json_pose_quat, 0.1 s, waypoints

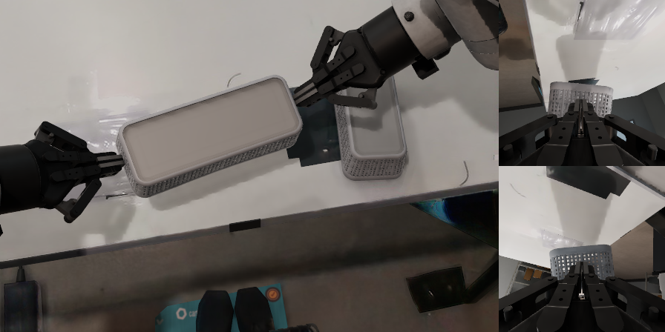R 658 -102 139, -18 80 -58, -91 -36 -21, 1. L 564 160 147, 40 -73 -55, 92 33 22, 1. Camera 170 6 863, 47 -3 -88, -6 -100 0
{"right": {"position": [0.658, -0.102, 0.139], "rotation": [0.330, -0.759, 0.460, 0.321], "gripper": 0.001}, "left": {"position": [0.564, 0.160, 0.147], "rotation": [0.435, 0.548, 0.689, -0.187], "gripper": 0.001}}

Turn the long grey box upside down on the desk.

{"right": {"position": [0.678, -0.067, 0.099], "rotation": [0.188, -0.795, 0.491, 0.303], "gripper": 0.000}, "left": {"position": [0.572, 0.142, 0.104], "rotation": [0.298, 0.505, 0.789, -0.185]}}
